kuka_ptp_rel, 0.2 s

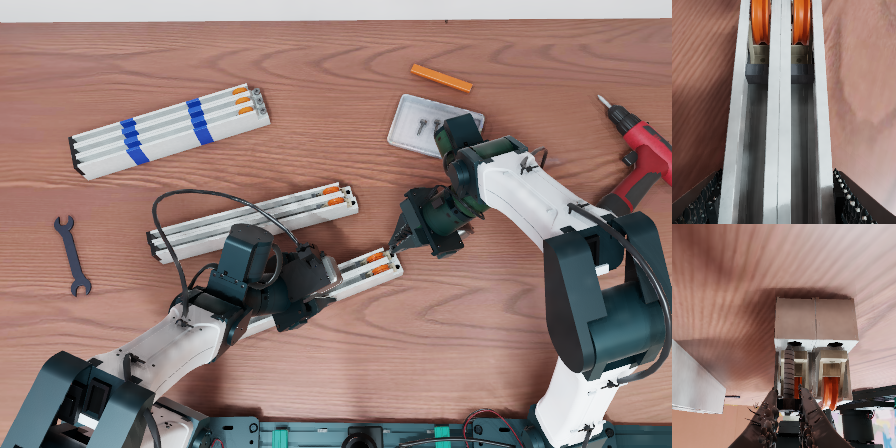R joints 18 112 71 -51 -40 83, 290 -53 62, -21 61 -77, -93 -37 -4, 11. L joints -24 81 22 5 32 35, 229 65 41, 26 -66 -70, -93 -37 0, 42. Camera 21 10 900, 34 4 -94, 1 -100 -4

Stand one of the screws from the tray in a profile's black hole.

R: PTP_REL {A1 0.31, A2 -0.28, A3 0.00, A4 0.00, A5 1.43, A6 0.37}
R: GRIP(0.0)
L: GRIP(0.0)
